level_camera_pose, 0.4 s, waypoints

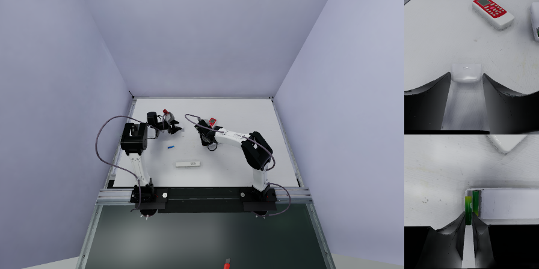R 30 918 496, -14 86 48, 96 0 29, 9. L -152 901 622, 88 21 42, 42 3 -91, 48. Camera 957, 1 85 52, 100 -1 0
R508729374486586548596500529009 L462725406588521542542503409048

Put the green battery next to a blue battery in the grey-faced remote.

R508731375485587548596501529000 L462725405588521542542503409043
